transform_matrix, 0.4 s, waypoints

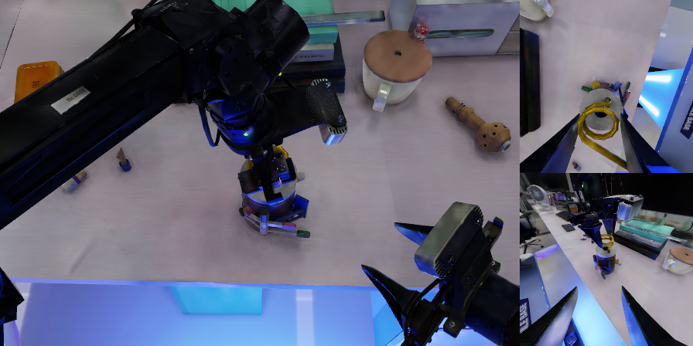R 192 -132 160, 62 71 -34, 76 -65 1, 60. L 316 -5 139, 7 -26 -96, -97 -23 -1, 49. Camera 6 3 682, 48 1 -88, 0 -100 -1
right matrix: 0.213 0.757 0.618 0.192 0.261 -0.653 0.711 -0.132 0.942 0.010 -0.336 0.160; gripper: 0.060
left matrix: 0.214 -0.974 0.073 0.316 -0.940 -0.225 -0.255 -0.005 0.265 -0.014 -0.964 0.139; gripper: 0.049

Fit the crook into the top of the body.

right matrix: 0.210 0.758 0.618 0.192 0.261 -0.652 0.712 -0.131 0.942 0.011 -0.335 0.160
left matrix: 0.214 -0.974 0.075 0.316 -0.940 -0.226 -0.257 -0.004 0.267 -0.016 -0.964 0.130; gripper: 0.043
